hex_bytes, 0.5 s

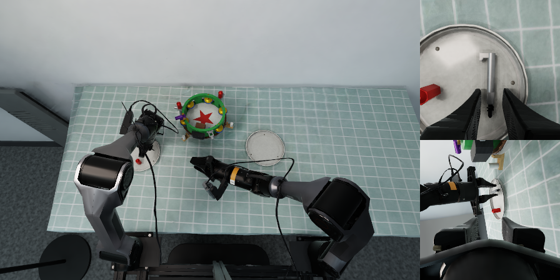R -45 747 229, -88 30 38, 25 95 -17, 33. L -249 829 333, -33 94 5, 16 0 99, 24. Camera 851, 0 92 39, 100 0 0

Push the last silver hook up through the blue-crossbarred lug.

800800800800800800A837D5805868800800800C2E
